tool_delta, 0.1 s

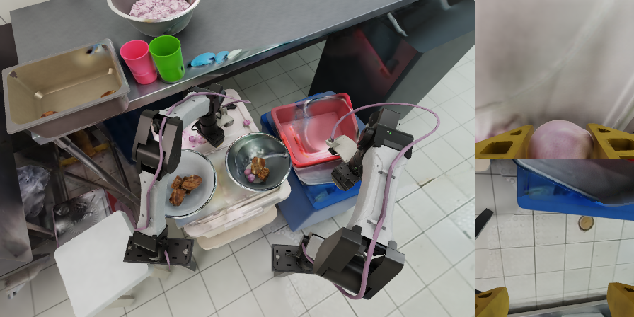R 320 659 293, 14 98 14, 84 -19 52, 60. L -101 822 510, 1 100 1, 73 0 -69, 32. Camera 840, 0 88 47, 100 0 0

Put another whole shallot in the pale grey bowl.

R500500500500500500499 L488503461501500501468
